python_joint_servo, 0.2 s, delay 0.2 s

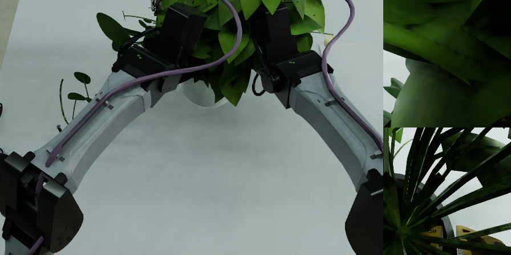R joints 22 119 106 -25 9 18, 555 -120 213, 78 13 -61, 5 -99 -15, 12. L joints -33 134 131 -38 -26 -25, 555 26 218, 81 -2 -59, 2 -100 7, 13. Camera -4 -4 876, 48 0 -88, 0 -100 0
right.servo_j([0.378, 2.076, 1.855, -0.443, 0.166, 0.321])
right.gripper.move(0.012)
left.servo_j([-0.584, 2.331, 2.283, -0.658, -0.446, -0.438])
left.gripper.move(0.013)

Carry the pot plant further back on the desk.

right.servo_j([0.378, 2.376, 2.191, -0.532, 0.211, 0.349])
right.gripper.move(0.000)
left.servo_j([-0.491, 2.592, 2.582, -0.718, -0.298, -0.411])
left.gripper.move(0.000)
